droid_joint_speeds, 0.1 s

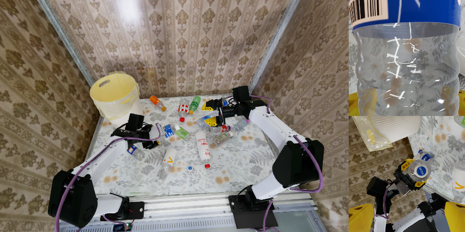R joints 6 93 79 -40 -64 54, 353 -119 272, 16 92 -35, -31 -29 -90, 71. L joints -18 80 55 -30 19 53, 319 140 151, 40 -49 -77, -91 -29 -29, 62. Camera -78 39 823, 62 -1 -78, -5 -100 -3

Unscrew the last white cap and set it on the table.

[0.10, 0.01, -0.01, 0.12, 0.06, 0.29, 0.24, 0.08, 0.36, 0.41, -0.12, 0.24, 0.33, 0.78]
